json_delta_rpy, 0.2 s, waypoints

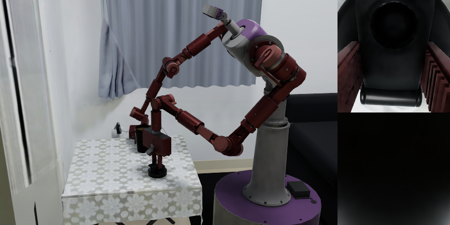R 515 -119 50, 9 99 -6, 100 -9 1, 75. L 463 149 52, -1 1 -100, 52 -85 -1, 32. Camera 588 1772 904, -10 -93 -34, -99 11 0

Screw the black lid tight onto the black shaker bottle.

{"right": {"position": {"x": 0.0, "y": 0.3, "z": 0.0}, "rotation": {"roll": 0.0, "pitch": -0.1, "yaw": 0.0}, "grip": 0.37}, "left": {"position": {"x": 3.0, "y": -11.0, "z": 28.0}, "rotation": {"roll": 0.0, "pitch": -0.4, "yaw": -1.3}, "grip": 0.00}}
